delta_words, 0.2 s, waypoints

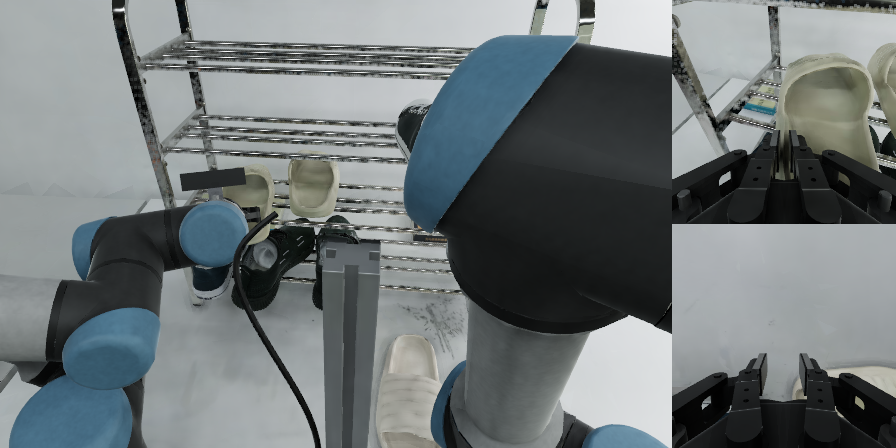R 417 509 551, -1 100 -1, -12 -1 -99, 30. L -202 438 664, -22 47 86, 97 1 24, 8. Camera 693, 0 57 82, 100 0 0

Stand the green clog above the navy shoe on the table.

R right 0 tipaway 0 L up 1 near 8 tipaway 0 close 8
